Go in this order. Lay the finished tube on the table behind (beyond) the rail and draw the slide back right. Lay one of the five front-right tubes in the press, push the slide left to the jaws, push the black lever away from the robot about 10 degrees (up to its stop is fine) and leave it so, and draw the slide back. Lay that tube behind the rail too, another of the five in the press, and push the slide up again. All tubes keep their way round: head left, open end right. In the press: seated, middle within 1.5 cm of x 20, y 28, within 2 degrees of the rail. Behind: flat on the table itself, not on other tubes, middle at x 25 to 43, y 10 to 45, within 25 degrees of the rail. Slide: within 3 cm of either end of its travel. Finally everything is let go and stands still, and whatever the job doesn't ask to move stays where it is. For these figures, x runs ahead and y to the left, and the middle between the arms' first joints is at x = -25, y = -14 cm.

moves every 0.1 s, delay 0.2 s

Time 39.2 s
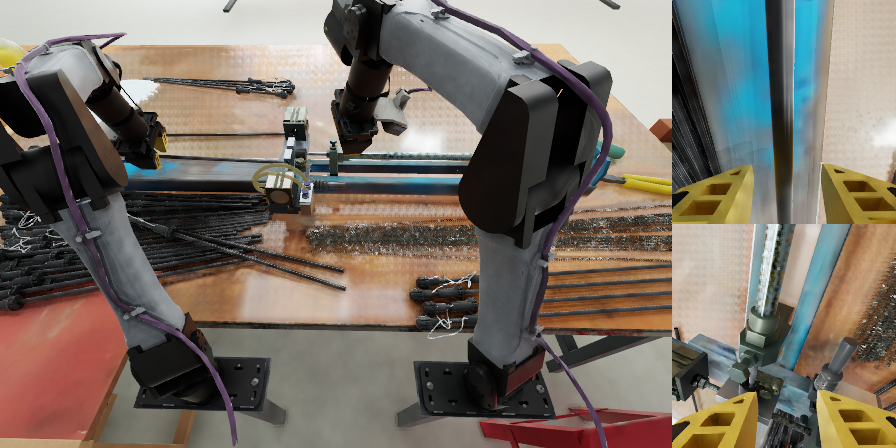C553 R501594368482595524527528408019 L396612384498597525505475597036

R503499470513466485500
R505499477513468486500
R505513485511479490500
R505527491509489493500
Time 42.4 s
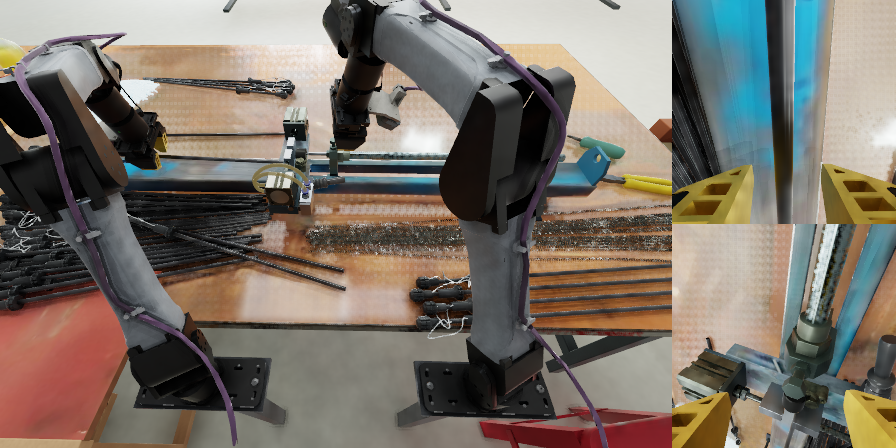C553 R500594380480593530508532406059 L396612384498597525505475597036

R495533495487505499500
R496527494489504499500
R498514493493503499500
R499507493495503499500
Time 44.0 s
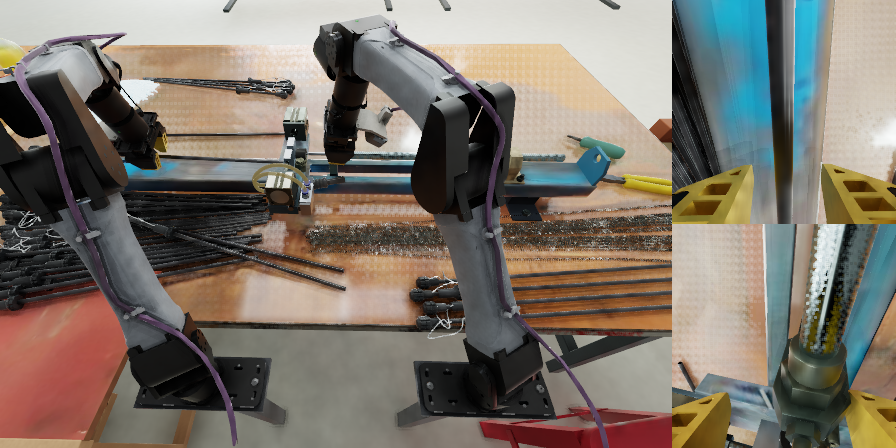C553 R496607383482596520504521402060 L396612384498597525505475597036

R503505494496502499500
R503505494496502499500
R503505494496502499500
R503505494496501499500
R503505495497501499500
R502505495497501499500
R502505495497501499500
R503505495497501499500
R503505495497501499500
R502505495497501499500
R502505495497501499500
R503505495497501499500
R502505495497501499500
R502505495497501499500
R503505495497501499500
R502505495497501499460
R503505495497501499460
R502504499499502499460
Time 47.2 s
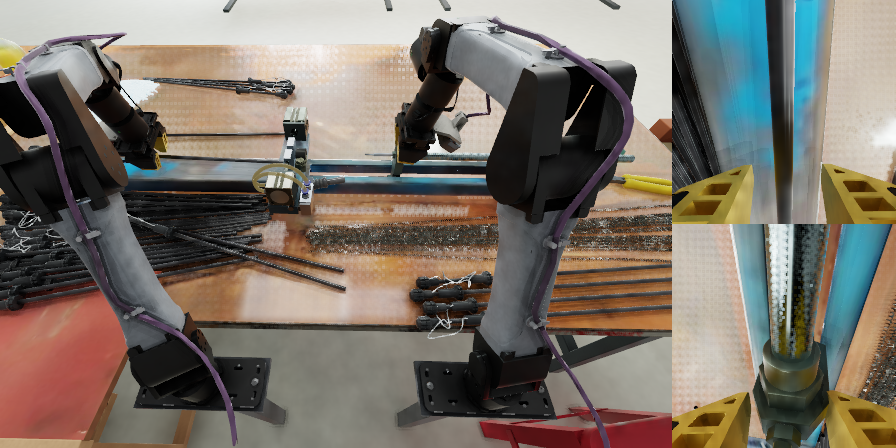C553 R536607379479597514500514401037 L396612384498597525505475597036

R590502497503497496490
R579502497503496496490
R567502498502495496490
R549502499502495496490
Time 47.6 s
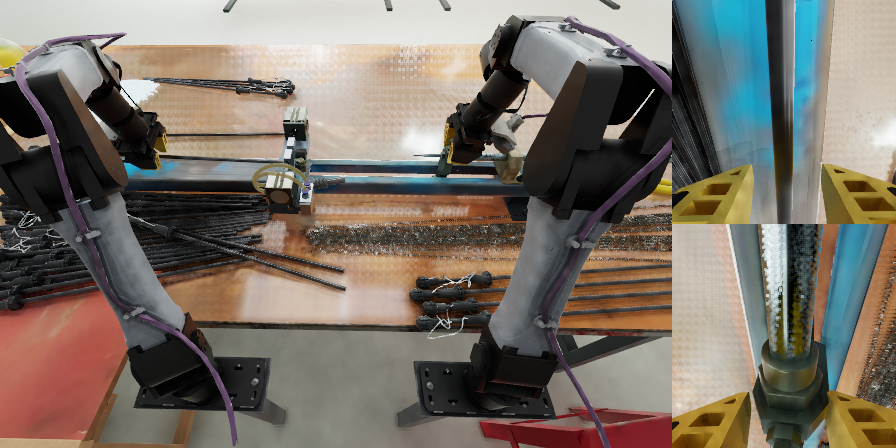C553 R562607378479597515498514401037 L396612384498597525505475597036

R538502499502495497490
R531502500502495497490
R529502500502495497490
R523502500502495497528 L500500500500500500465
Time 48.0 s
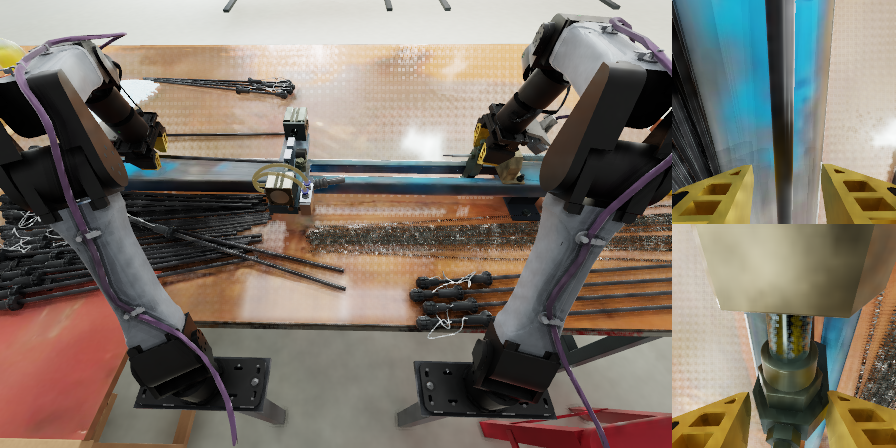C553 R576607378479597515497515401037 L396612384498597525505475597036

R516502500502495497528 L500500500500500500465
R511502500502495497524 L500500500500500500485
R509502500501497497500 L500500500500500500494
R508502501501498498500 L500500500500500500494
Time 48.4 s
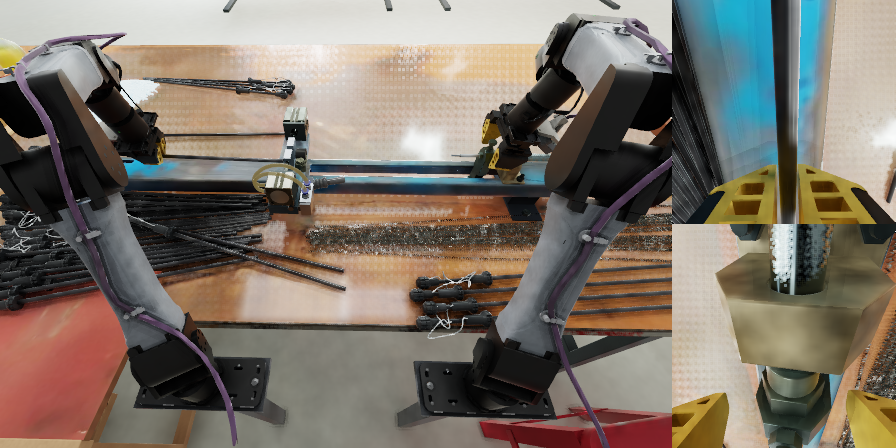C553 R581607378480597516500516401063 L396612384499597525504475597007

R508502501 L500500500500500501494
R508502501
R504487500504500498500 L498484501505500500494
R499473499507500499500 L497469502509500499494
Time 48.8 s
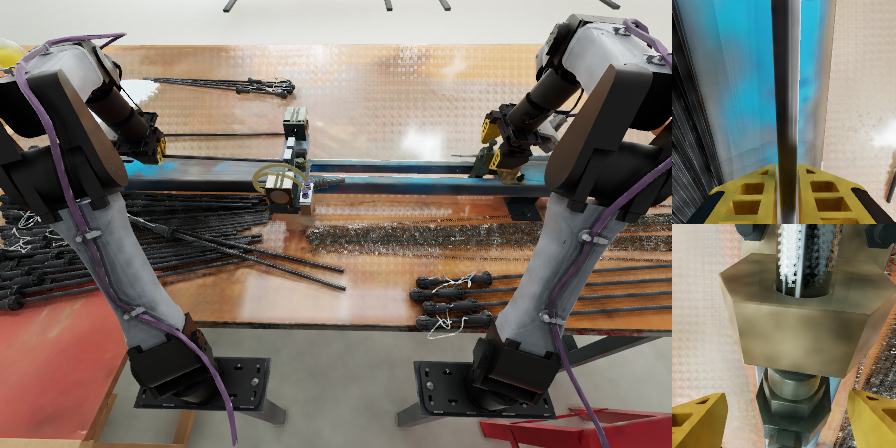C553 R581607378480597516502517401063 L396612384499597525504475597007

R502454492511500498500 L493444508517500499494
R506436485515501497500 L490421515524499498494
R527439469512501495500 L482433539530499499494
R547451454507501492500 L479454558532500500494
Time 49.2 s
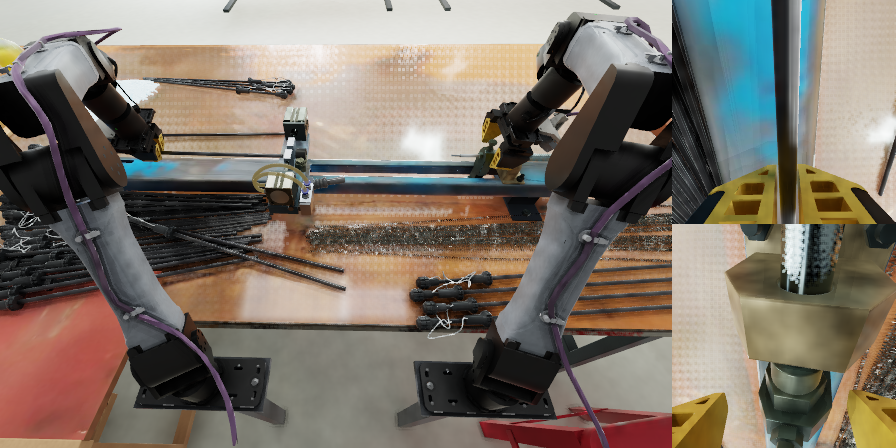C553 R581605378480596518502519402063 L395608385501596529503471596007

R562473444500501491500 L482491571528500500494
R564490439496500490500 L483522581523500499494
R559504437492497491460 L487549577516500499494
R556509435490496491460 L495556572512500500494
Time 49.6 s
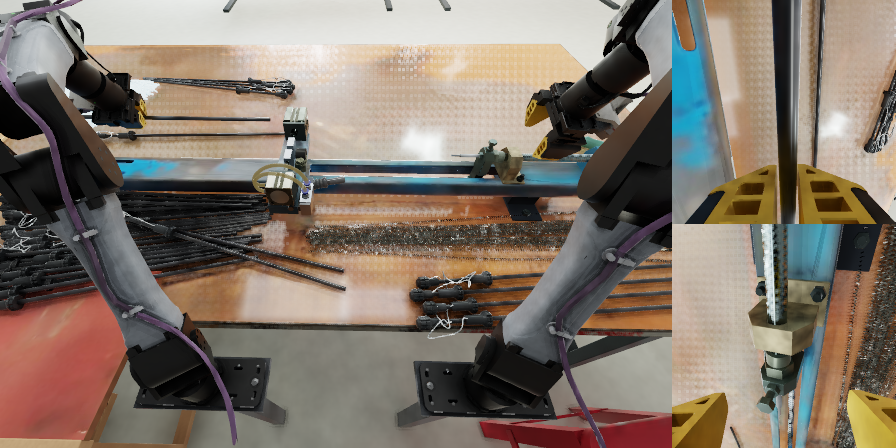C553 R597592368487595528499528404063 L389597400500585553501447585007

R554515437489494491473 L502551563511500502494
R552520437488493492492 L503544557512500503494
R550527438487493493500 L499537541510500504494
R551531440487493494500 L495534527508499505494
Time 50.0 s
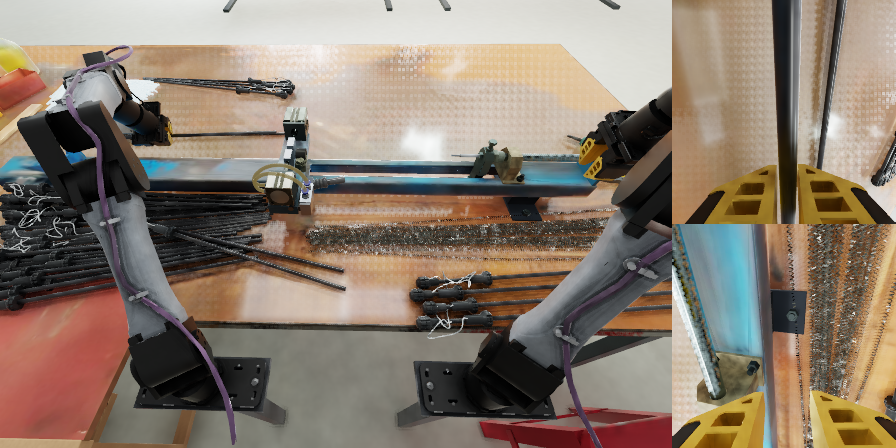C553 R616597352492598521499521402019 L387623416503584554498446584007

R552536444487493494500 L492522518507499505494
R553542447486492495500 L493516515507499505494
R545545457487493495500 L494515513506499504494
R536545465489493496500 L496519510505499503494
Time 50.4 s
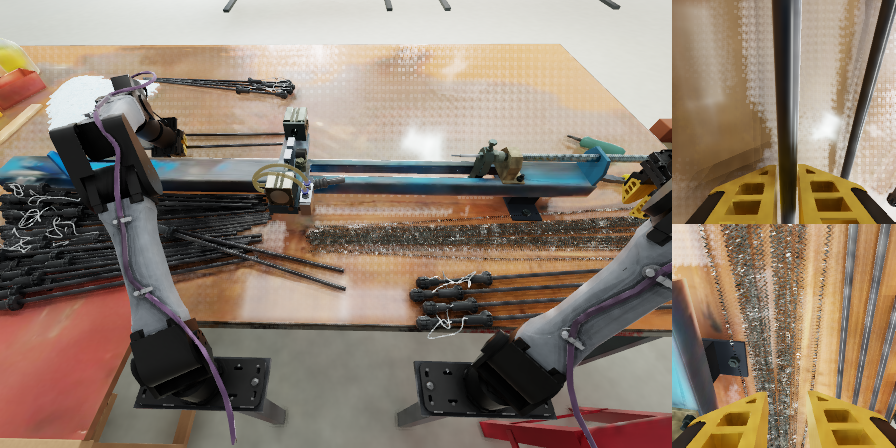C553 R632605335496599511502511401017 L388635422503583556498444583007

R527543476492494496500 L497516508504500503522
R522543482495496496500 L498513507503500503522
R517538488496497497500 L500514503501500502517
R514533489497498497500 L500519497497499501500
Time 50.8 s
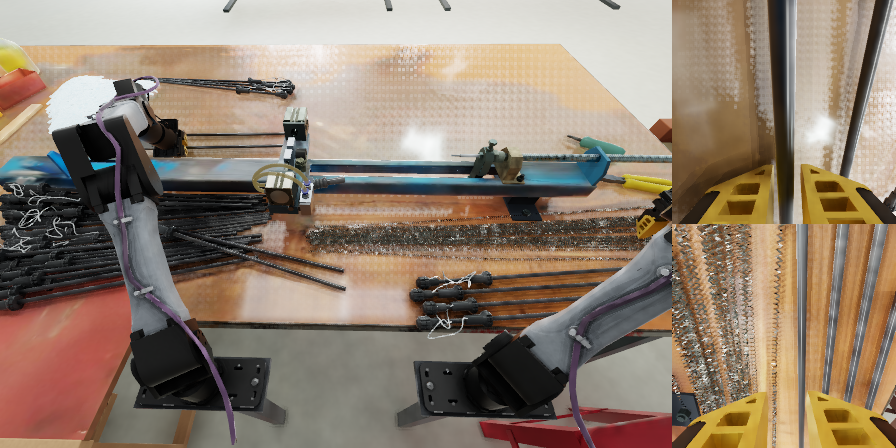C553 R643618326497600503507503400017 L387636425500579561499439579019

R512522491497499497500 L502506493498500500500
R508513491497499497500 L503492489
R506508490497500498500 L503468488499500500500
R504507489497500499500 L504444487500500499500
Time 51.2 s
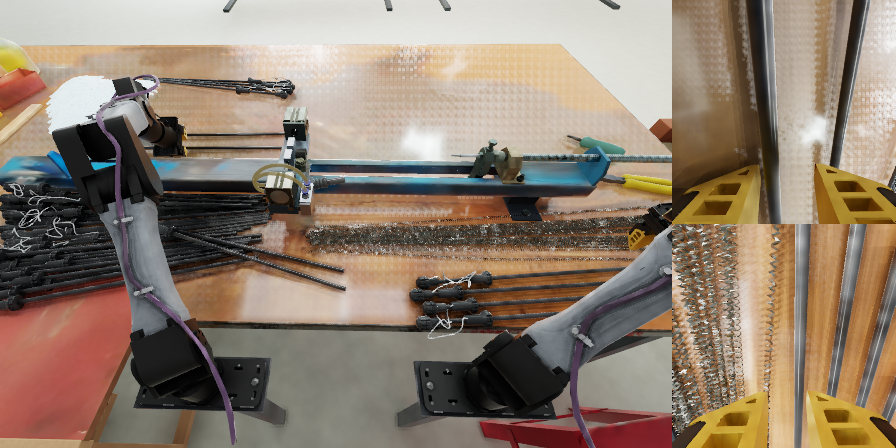C553 R645626326498600503508503400017 L387635426500578562500438578028

R502507489497500499500 L509422481502501500500
R502507488496500499500 L512401478505501501500
R501507488496500499500 L520395470507502502500
R501506488496500500500 L526404462507502502500
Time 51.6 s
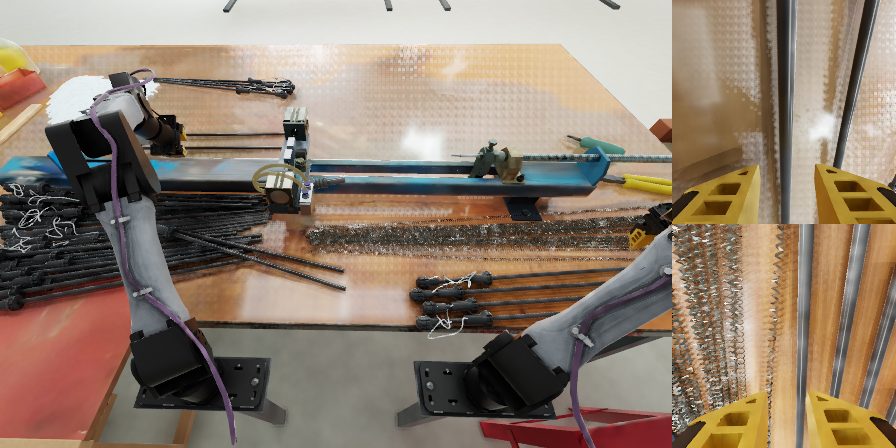C553 R646626326499600503509503400017 L389629421502582557498443582028

R501506488496500500500 L528430461504502501500
R501506488496500500500 L528449467502503500500
R501506488496500500500 L524466478501503500500
R501506488496500500500 L520475482
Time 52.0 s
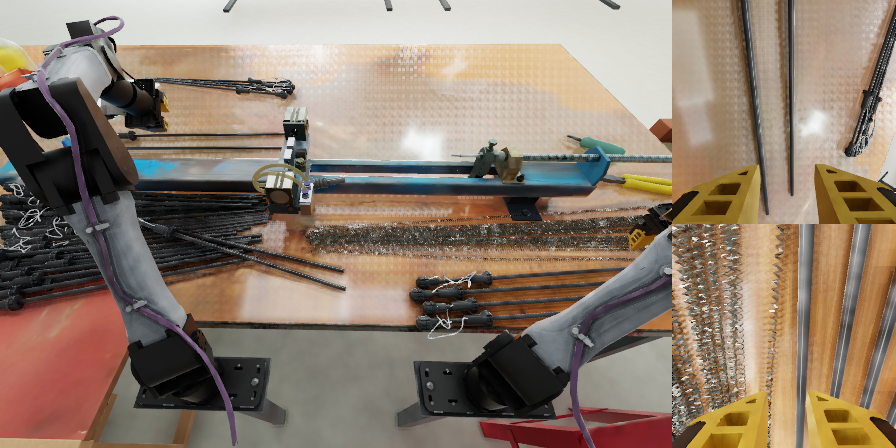C553 R646626326499600503509503400017 L394602410501579561500439579028

R500506489497500500500 L515480488
R500504493 L511481492503502500500
R501502497 L508480496504501501500
L508479497505501501500
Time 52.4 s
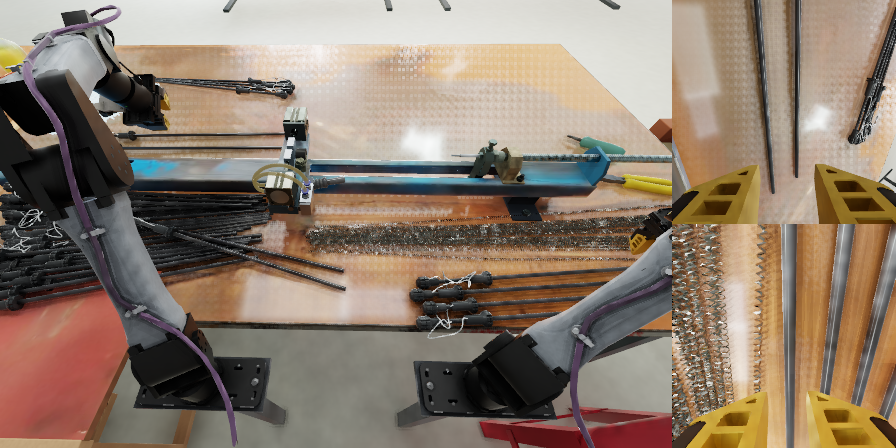C553 R646628324499600501509501400017 L398599406503581559500441581028

L507479497505501501500
L508479497505502501500
L507478498505502502500
L507478498505502502500
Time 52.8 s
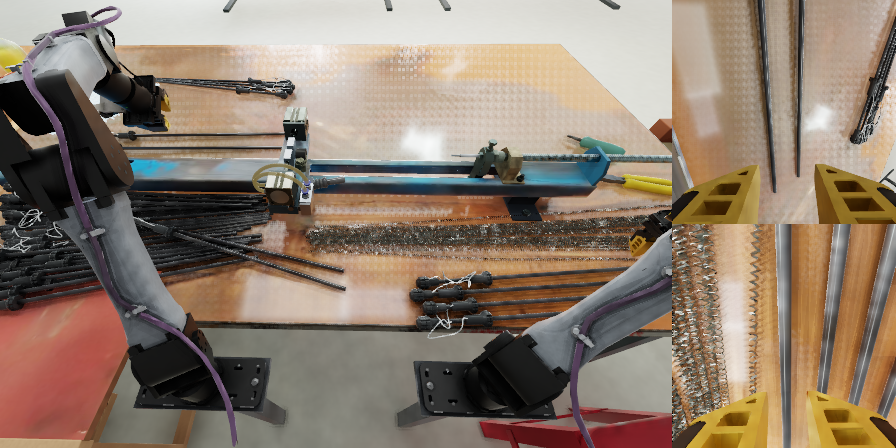C553 R646628323499600500509500400017 L398600406503581558500442581028

L507478498505501501500
L507478498505501501500
L507478498505501502500
L507478498505502502500
L507477498505502502500
L507477498505501502500
L507477498506501502500
L507477499506501502500
L507477499506501502500
L506476500506501502500
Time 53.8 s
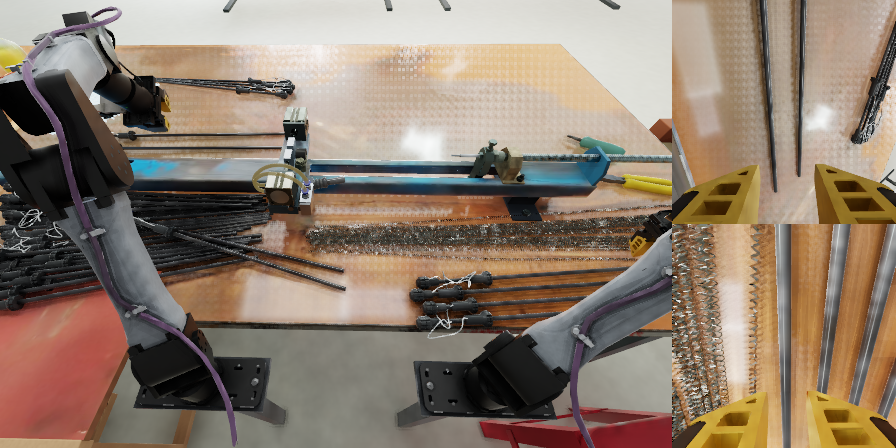C553 R647628323499600500509500400017 L398600405503581558499442581028

L506476500506502502500
L506476500506502502500
L506476500506501502500
L506476500506501502500
L506476500506501502500
L506476500506501502500
L506476500506501502500
L505478500506501502500
L504483500505501501500
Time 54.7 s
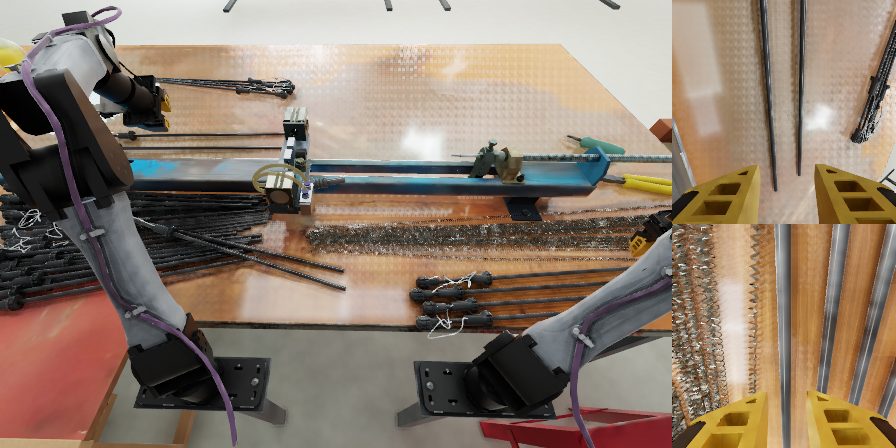C553 R647628323499600500509500400017 L399599405503581558500442581028

L504486500504501501500
L504487500504501501500
L504487500504501501500
R499502501 L504487500504501501500
R499505501 L504487500504501501500
R500506501 L504487500504501501500
R501507503 L503487502504501501500
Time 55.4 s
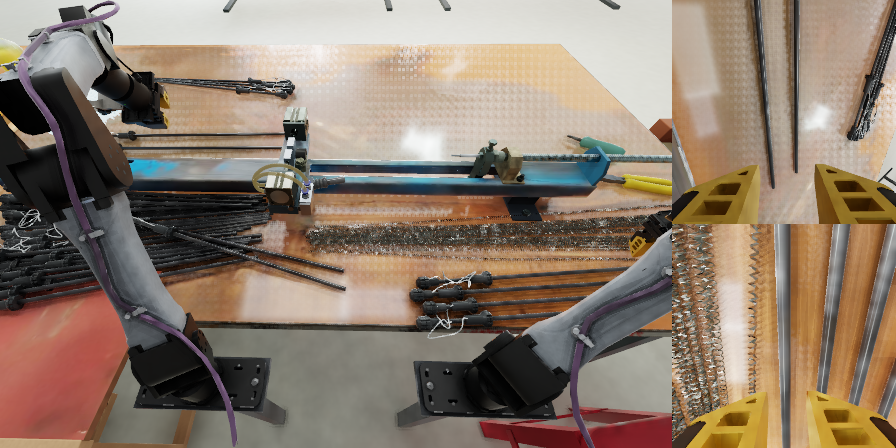C553 R647628323499600500509500400017 L399597405503581559500441581028

R502508504 L502488503504501501500
R501508503 L501493504503501501500
R500510503 L500496504
R500511503 L500497504
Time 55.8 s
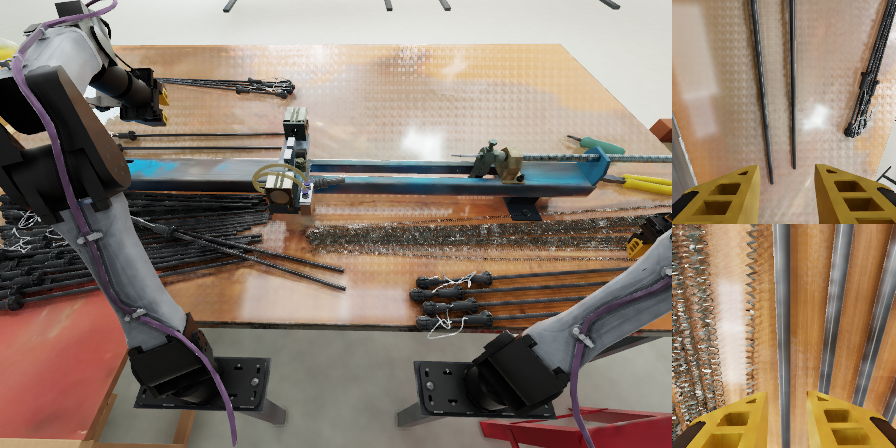C553 R647630323499600500509500400017 L400595404502580560501440580028

R500511504 L500497504
R500512504 L500497504
R500514504 L500497504
R500514503 L500497504
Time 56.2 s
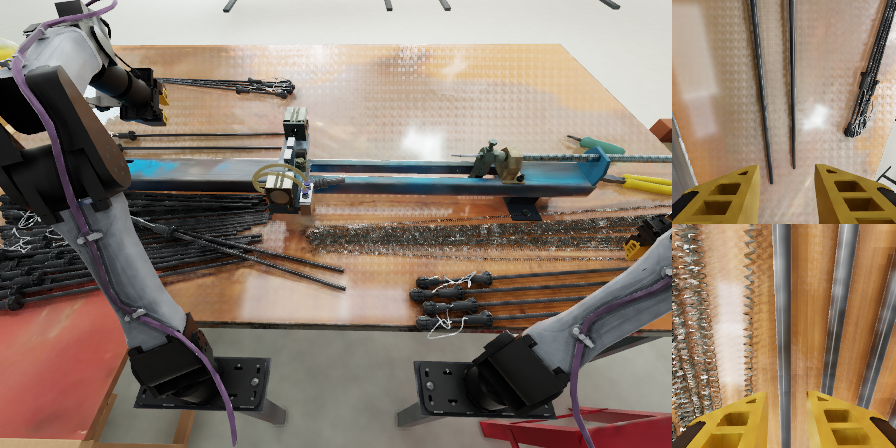C553 R647631323500600501509501400017 L400595404502580560501440580028

R499515503 L500497504
R499515503 L500497503
R499514503 L500498502
R500515503
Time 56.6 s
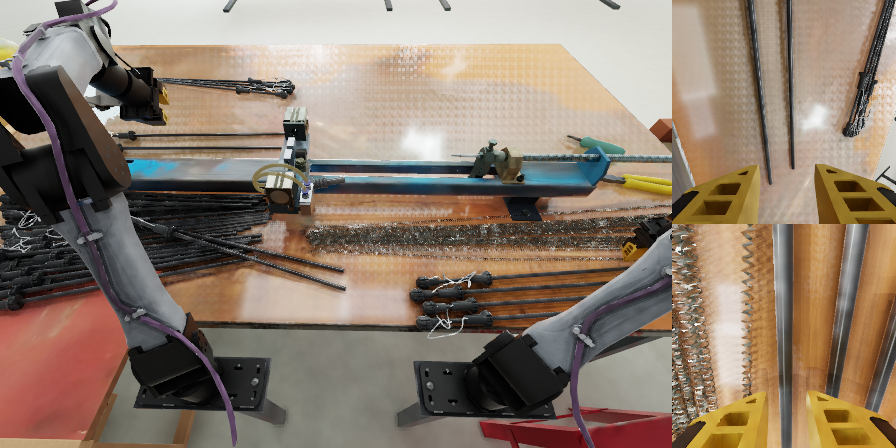C553 R647634323500600501509501400017 L400595405502579561501439579028

R500515503
R499515502
R499515502
R499515503
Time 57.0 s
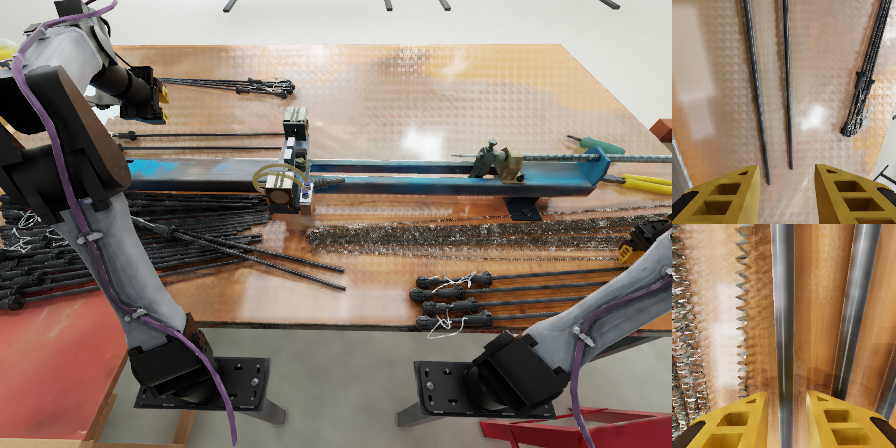C553 R647636323500600501509501400017 L400594405502579562501438579028

R499514503
R500500500500500500500
R500500500
R500499501
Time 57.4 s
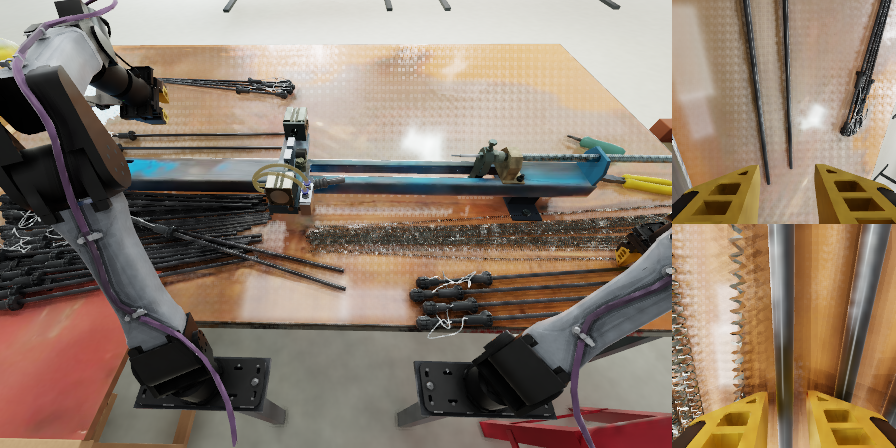C553 R647637323500600501509501400017 L400594405502579562501438579028

R501498501
R500498501
R500498501
R500498501500500499483
R500498501500500499483
R500498501500500500493
R500498502500500500493
R500498501500500500493
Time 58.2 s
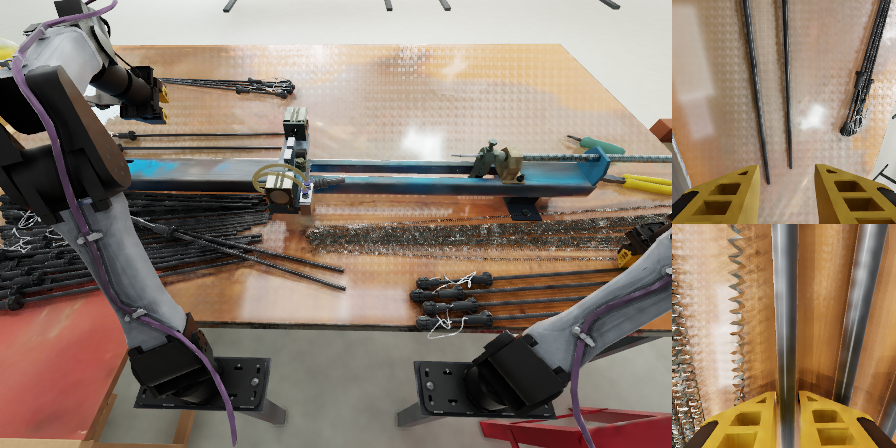C553 R647637323500600501509501400008 L400594405502578562501438578028

R500483502 L511496494499500500530
R499468502 L522492487499500500530
R495444505 L541484476498499500516
R491423508 L553476470498498501500
R476416519504501500493 L559471466498496501500
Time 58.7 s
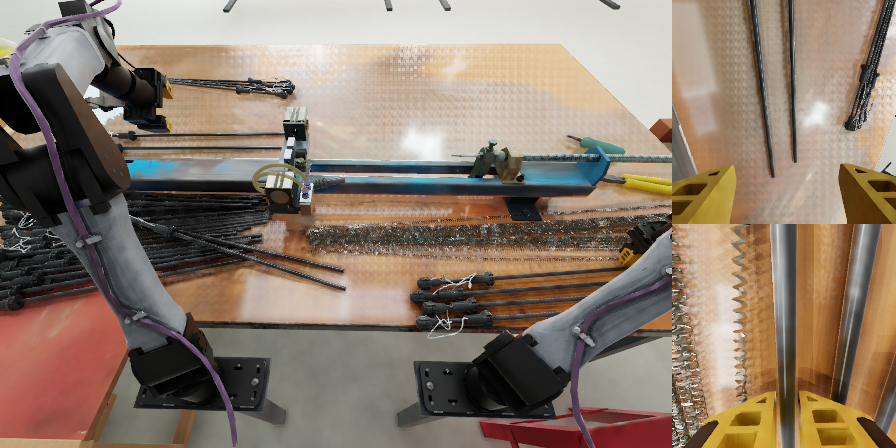C553 R647635323500600500509500400008 L405594402504579561503439579057

R461414530508503501493 L558473463496495501500
R446422541510504503493 L556480459493493500500
R441429549512505505493 L555488455490492500500
R440435551513507506493 L555492453488491500500
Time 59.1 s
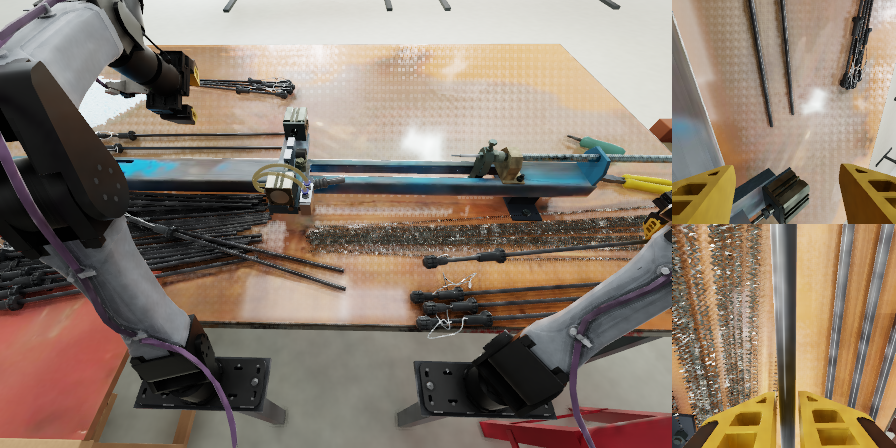C553 R646615329505600504509503400008 L428581393507577563508437577057

R440437551514508507493 L554493452487490500500
R437437549515509507493 L553492451487489501500
R434437547516509507493 L551490451488489502500
R427444540514509507493 L545486455489489503500
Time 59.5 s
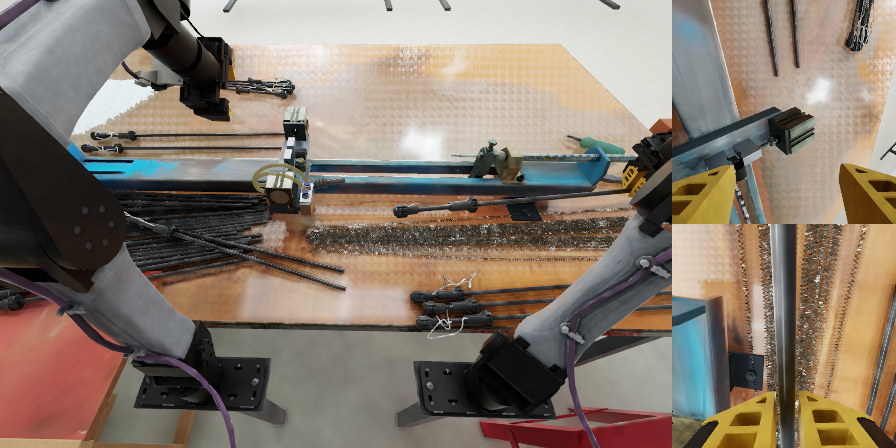C553 R632599346505599513508513401008 L451573380508580560508440579057

R421449536513508506493 L540482459491488503500
R415457528510507506493 L527486465492487503500
R412462522508507505493 L518493471492487504500
R412472514505507505493 L505504481491488506500
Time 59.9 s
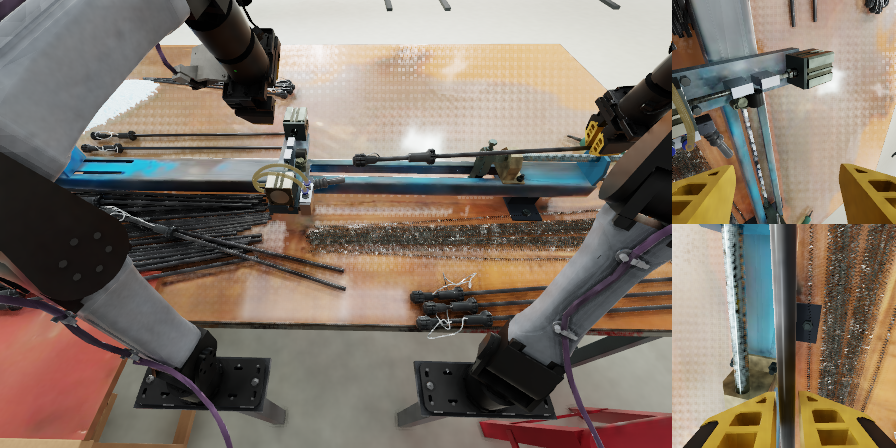C553 R612587361503597523505523403008 L473565367510582556508443582057

R413482507503507505493 L499509489492489506500
R417487504502508504493 L493514497492491507500
R420487506503508502493 L491516500492492507500
R422486507504508501493 L492515502493493507500
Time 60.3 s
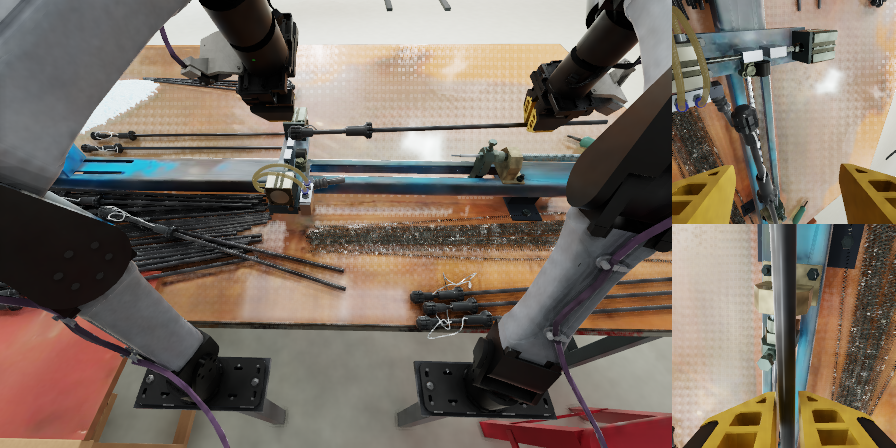C553 R583582368499597526505526403008 L479560360508583555504444583057

R422487507505508501493 L492513503494494506500
R423491505505508501493 L496525510495495506500
R424494504505509501493 L499537518495495506500
R426497504505509502493 L503553528495495506500
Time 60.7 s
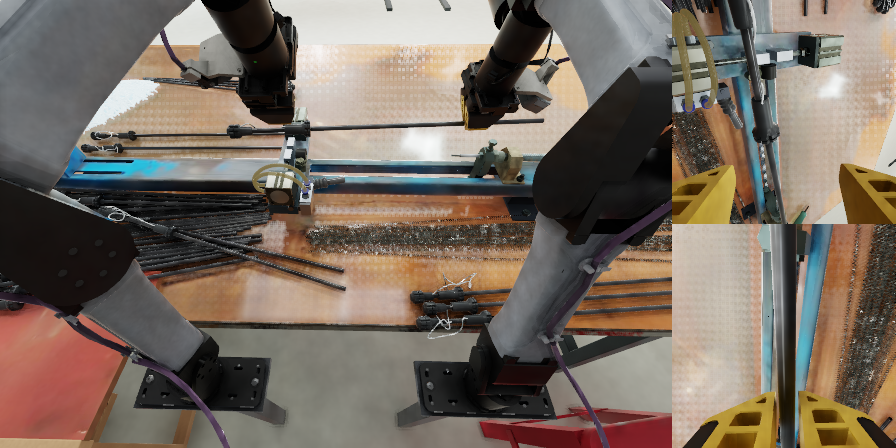C553 R556582370500597524506524403008 L479561359507584554503446584057

R428500506505509502493 L505559536497495505500
R438502510504509502493 L505554538498495504500
R446503511504508502493 L503548537499495504500
R462501509504508502493 L500538533500495503500
